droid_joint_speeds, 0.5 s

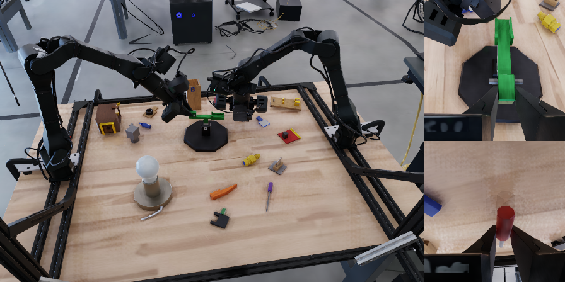R joints -22 118 75 -45 29 -97, 228 -154 29, 48 -15 -87, 29 96 -1, 13. L joints 29 99 62 -16 26 29, 136 51 111, -12 -69 -72, -99 17 0, 16. Camera -659 95 726, 72 -11 -69, -15 -99 0

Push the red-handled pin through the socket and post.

[0.05, -0.20, -0.16, -0.02, 0.00, 0.04, 1.00, 0.00, 0.00, 0.00, 0.00, 0.00, 0.00, 1.00]
